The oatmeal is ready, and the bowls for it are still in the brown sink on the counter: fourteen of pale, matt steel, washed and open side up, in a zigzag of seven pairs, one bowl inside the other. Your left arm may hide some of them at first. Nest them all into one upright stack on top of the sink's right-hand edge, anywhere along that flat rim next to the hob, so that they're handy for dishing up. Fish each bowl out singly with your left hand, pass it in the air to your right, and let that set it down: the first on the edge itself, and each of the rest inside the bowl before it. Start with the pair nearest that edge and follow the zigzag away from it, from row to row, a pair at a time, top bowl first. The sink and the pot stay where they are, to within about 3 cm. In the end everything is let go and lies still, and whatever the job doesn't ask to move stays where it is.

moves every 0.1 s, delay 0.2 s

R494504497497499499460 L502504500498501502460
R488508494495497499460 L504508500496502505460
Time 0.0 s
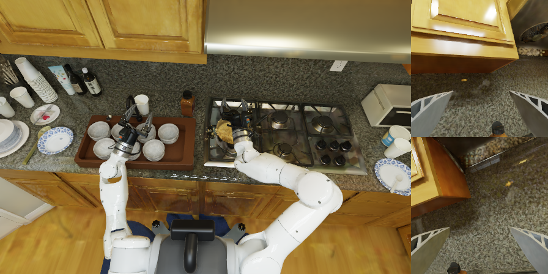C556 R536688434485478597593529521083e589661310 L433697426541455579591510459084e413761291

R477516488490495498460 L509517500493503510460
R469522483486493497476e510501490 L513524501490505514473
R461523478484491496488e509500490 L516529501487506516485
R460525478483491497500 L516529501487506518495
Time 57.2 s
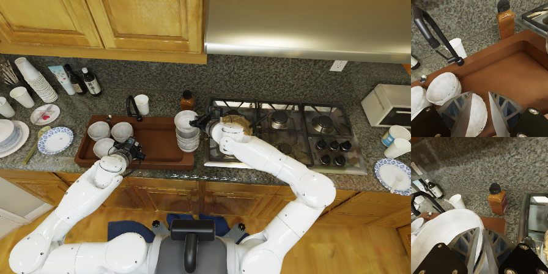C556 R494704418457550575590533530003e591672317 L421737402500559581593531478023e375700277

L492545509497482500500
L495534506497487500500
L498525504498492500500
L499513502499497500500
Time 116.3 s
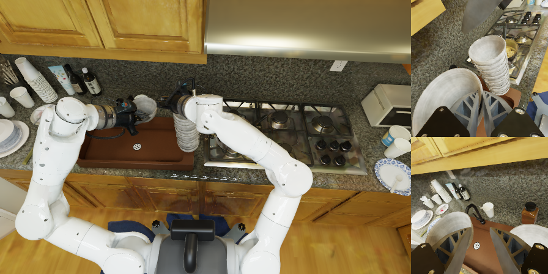C556 R464660404447551568585532542025e567659324 L454672392557562554546530416006e384676297

R496496499e497506506 L510489496
R497498499 L504494498e501494495
L500496500e500496494
L498498501
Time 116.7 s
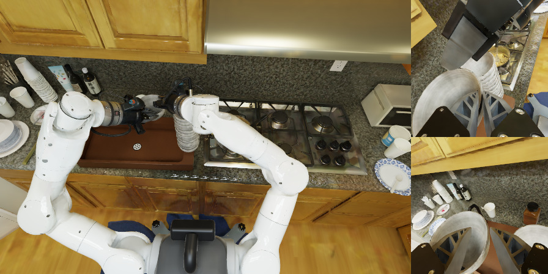C556 R463659403447551568585532542025e565660325 L459668389559562552543530415006e386672299

L500497501
L500497500
hold
hold
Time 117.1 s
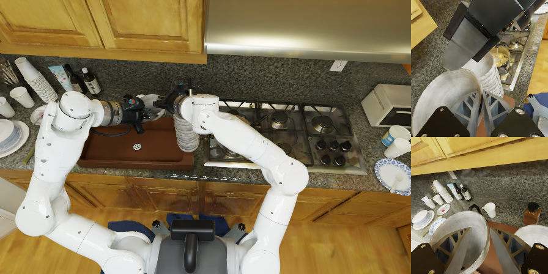C556 R463659403447550568585533542025e565660325 L459667390559562552543531415006e386671298

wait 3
R498505504500499501500
R495509508499499501500
R495516508
R495519507
R496517505e499513509 Le500494492
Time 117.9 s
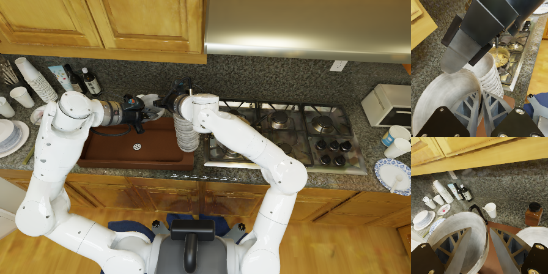C556 R462661405446550567584534543025e565662327 L459667389559562552543531415006e386670297

R498512503e499512508 Le500492490
R497506499499500501475 L498501501
R498502498500500500475
R499500499500500500488
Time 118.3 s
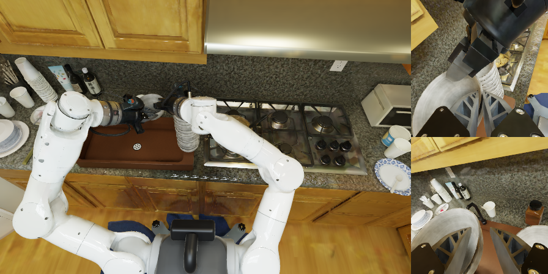C556 R461666407446551567584534542012e565665329 L459667390559562553543531415006e386669296

hold
hold
hold
L499499500501500500520
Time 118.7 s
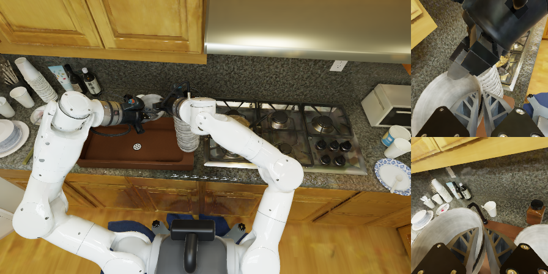C556 R460666407446550567584534542004e565665329 L459667389559562552543531415006e386669295

L499499500501500500520
L494491497500499500515
L493484492
R507501502 L478484488500495499500e498492482
